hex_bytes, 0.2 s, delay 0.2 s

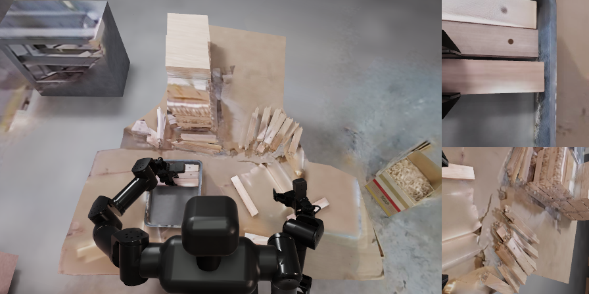R 302 1168 444, -23 56 80, 96 1 27, 107. L -233 1381 548, 34 94 -1, -3 0 -100, 41. Camera 1428, 1 88 48, 100 -1 0

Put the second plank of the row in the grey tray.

8008008008008008000007FB7DA811800800800BF3
